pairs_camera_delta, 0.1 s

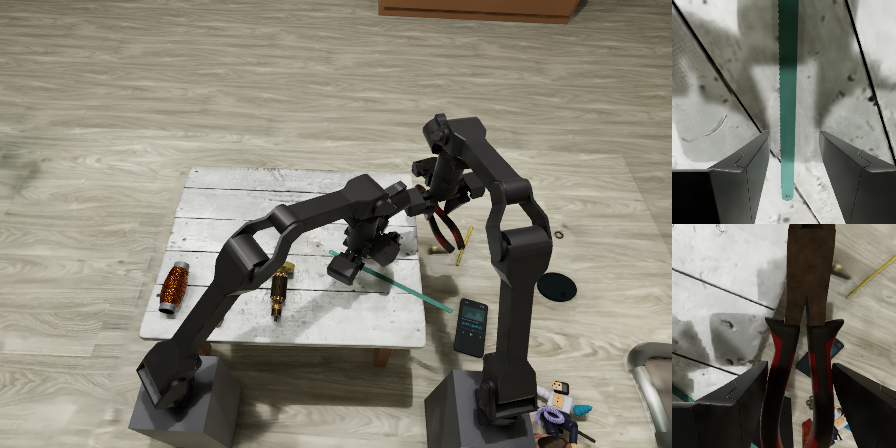R 233 -23 954, 1 60 80, 95 -27 19, 41. L 45 88 947, -6 59 81, -49 69 -53, 36. Camera 1140, 2 -57 -82

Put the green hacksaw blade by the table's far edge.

R: position x=-3 y=+4 z=+2 rotation rx=-1.1 ry=-0.1 rz=-0.6 grip=-41 | L: position x=+3 y=-7 z=-4 rotation rx=+0.9 ry=+0.9 rz=-0.6 grip=-1
